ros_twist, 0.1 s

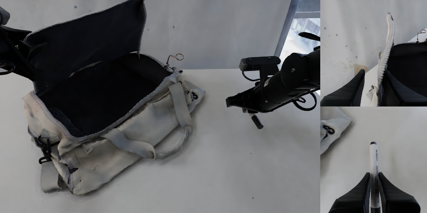R 444 -254 84, 57 6 -82, 11 -99 0, 12. L 429 234 273, 92 -32 -21, -38 -80 -47, 29. Camera -2 -25 449, 78 1 -63, 0 -100 -1

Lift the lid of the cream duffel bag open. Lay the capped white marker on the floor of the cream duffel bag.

right_twist: {linear: {x: 0.000, y: 0.129, z: 0.079}, angular: {x: -0.03, y: -0.01, z: 0.25}}
right_gripper: {position: 0.000}
left_twist: {linear: {x: -0.002, y: -0.010, z: -0.003}, angular: {x: 0.00, y: 0.00, z: 0.00}}
left_gripper: {position: 0.028}
